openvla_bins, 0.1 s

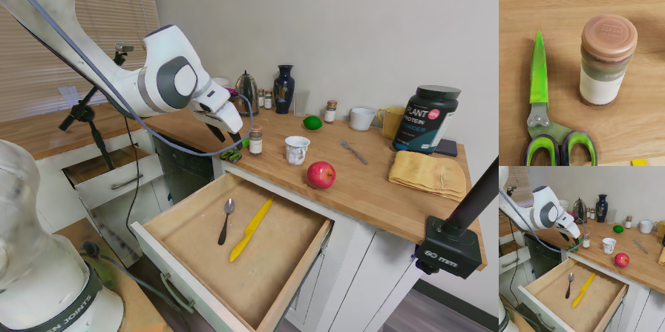R -61 -79 655, 36 57 73, 70 36 -62, 80. Camera 376, -1 -85 -53

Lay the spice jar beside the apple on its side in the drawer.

130 125 133 135 134 123 255
